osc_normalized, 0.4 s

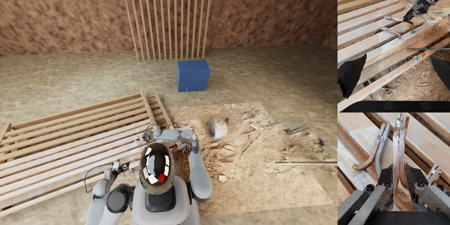R 578 197 282, 27 58 -77, 90 -43 0, 18. L 302 327 436, 78 -23 -58, -28 -96 0, 92. Camera -100 -35 1562, 63 -4 -77, -7 -100 -1

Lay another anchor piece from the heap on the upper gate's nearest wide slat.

[0.005, 0.055, -0.115, -0.003, -0.007, 0.004, 1.00, 0.000, 0.000, 0.000, 0.000, 0.000, 0.000, -1.00]
